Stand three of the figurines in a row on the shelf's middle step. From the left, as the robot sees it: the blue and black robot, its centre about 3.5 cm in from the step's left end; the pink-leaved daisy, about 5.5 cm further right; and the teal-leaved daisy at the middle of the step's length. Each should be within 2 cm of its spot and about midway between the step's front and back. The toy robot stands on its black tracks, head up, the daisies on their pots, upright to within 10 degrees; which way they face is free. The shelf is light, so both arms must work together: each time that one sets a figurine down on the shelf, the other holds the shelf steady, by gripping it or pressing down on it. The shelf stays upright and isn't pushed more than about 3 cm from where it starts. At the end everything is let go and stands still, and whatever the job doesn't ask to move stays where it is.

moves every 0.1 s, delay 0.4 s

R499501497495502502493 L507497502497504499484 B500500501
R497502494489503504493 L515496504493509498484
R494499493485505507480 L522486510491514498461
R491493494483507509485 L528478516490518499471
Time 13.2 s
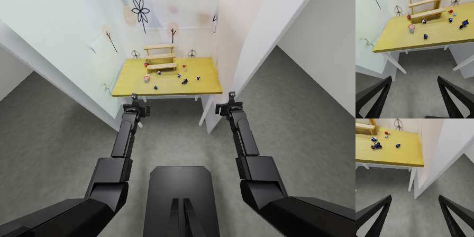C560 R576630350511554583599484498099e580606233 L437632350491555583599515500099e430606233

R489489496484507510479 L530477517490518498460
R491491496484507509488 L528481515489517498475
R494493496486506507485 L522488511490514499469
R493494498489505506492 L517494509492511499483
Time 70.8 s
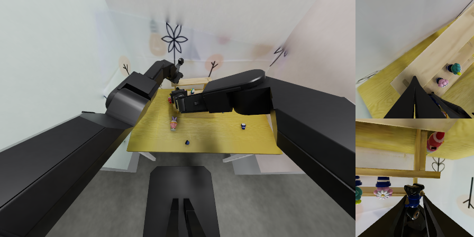C560 R496624378482534592402505479033e549552311 L498620393531586541580501439000e450565304

L494516492496499501500
R500503498 L494516492497499501500
R500505497 L494516492497499501500
R500505497 L495516491496499501500
R499505497 L495516492496499501500
R499504497500499500490e505509496 L495516492497499501500
R498504497e506510496 L495516492497499501500
R499505496 L495516491496499501500
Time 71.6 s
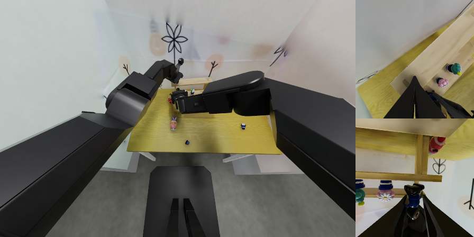C560 R496627377483535592402505480032e549553311 L498620393531586541580501439000e450565304

R502504500 L495516491496499501500
R503507500 L494516492497499501500
R500500500500500500490 L495516492497499501500
R500500500 L495516492496499501500
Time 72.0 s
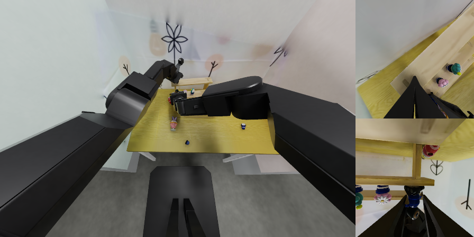C560 R494628376481535592402504479032e550556310 L498620393531586541580501439000e450565304

L495516492496499501500
L495516491496499501500
L495516492497499501500
R499500499501499500514 L495516492497499501500
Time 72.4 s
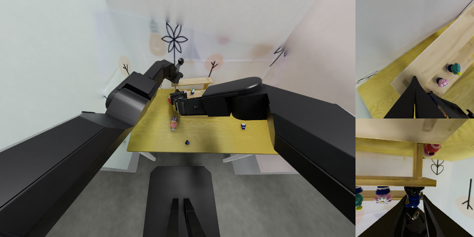C560 R495628376482534592402504479032e550556309 L498620393531586541580501439000e450565304

R499500499500499500514 L495516491496499501500
R500500499500500500513 L495516491496499501500
L495516492497499501500
L495516492497499501500
L495516492496499501500
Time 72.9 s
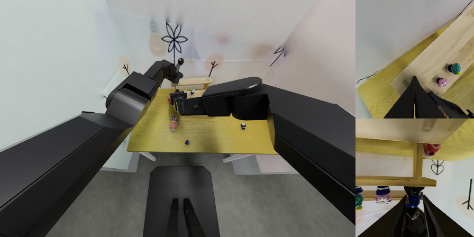C560 R495628376482535592402503479042e550556309 L498620393531586541580501439000e450565304

L494516491496499501500
R501495494 L495516492497499501500
R503490487 L495516492497499501500
R502483474499499501512 L495516491496499501500
R500477466499498501512 L495516491496499501500
R496475467499497503517 L501499500497499501500
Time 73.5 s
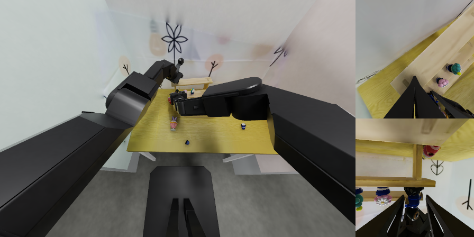C560 R495628376483534592402504480044e551556309 L498620393531586541580501439000e450565304

R494475471499497503511 L507481509497499501500
R496481478499498502510 L508470513
R496485484499498502506 L510462513
R497490493 L507464507
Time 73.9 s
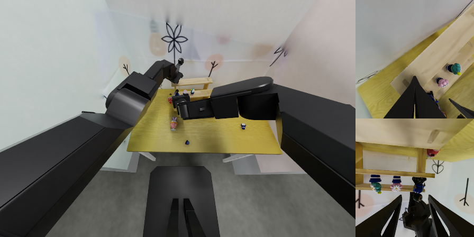C560 R499623365483534593402506480060e558555310 L498620393530586541580501439000e451564305

R498493498 L505469502
R498494501 L504475502502501497500
R499494501 L499485501
R499494502 L497493500
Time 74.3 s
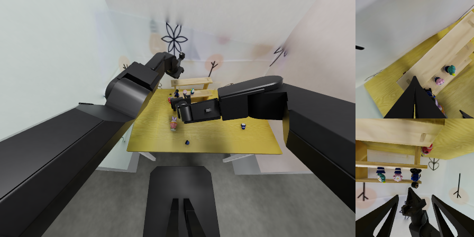C560 R499619359482535592402505479069e563554310 L498612395527589537580501440000e452559307

R499494502 L499495501
R499495502 L501496501
R499498500 L500496501
L500496501
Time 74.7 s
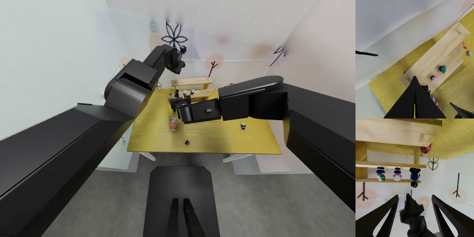C560 R498619358481535592402504479069e563554310 L499605395528588538580501439000e452559307

L501496501
L500497501
hold
hold
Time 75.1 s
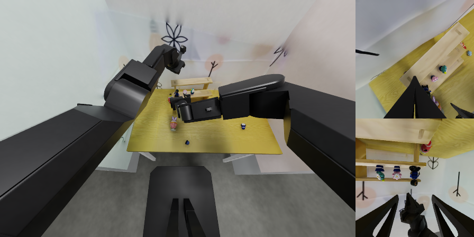C560 R498617359481535592402504479069e563553310 L499605395528588538580501439000e451559307

hold
hold
hold
hold
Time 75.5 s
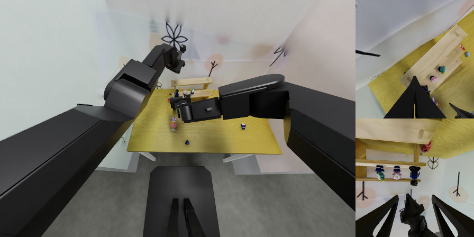C560 R498617359481535592402504479069e563553310 L499604396529588538580500440000e451560307

hold
hold
hold
hold
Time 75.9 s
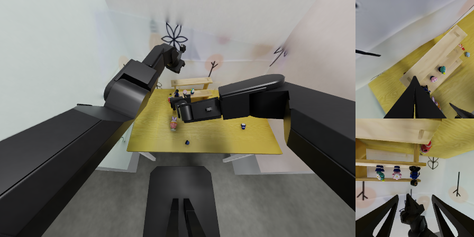C560 R498617359481535592402504479069e563553310 L499604396529588538580500440000e451560307

hold
hold
hold
hold
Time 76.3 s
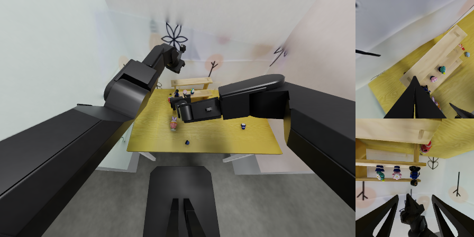C560 R498617359481535592402504479069e563553310 L499604396529588538580500440000e451560307

hold
hold
hold
hold
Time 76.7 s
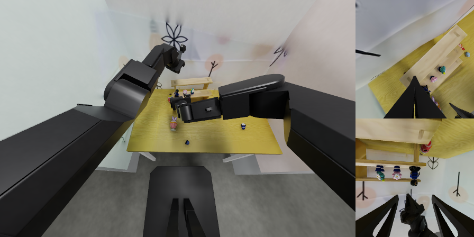C560 R498617359481535592402504479069e563553310 L499604396529588538580500440000e451560307

done
